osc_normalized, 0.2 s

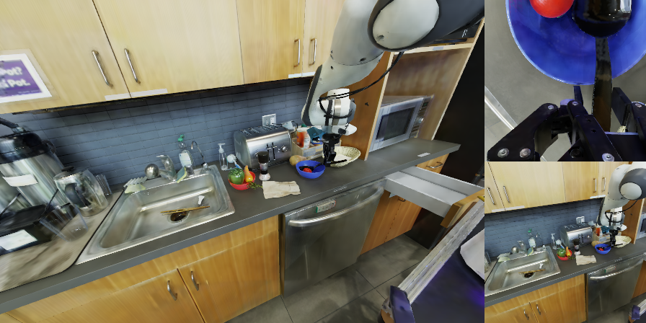R 516 -111 209, 3 -2 -100, 76 -65 4, 36. Camera 75 560 600, 82 -37 -43, -46 -88 -12

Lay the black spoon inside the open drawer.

[0.002, -0.001, 0.010, 0.001, -0.003, 0.001, 0.99]
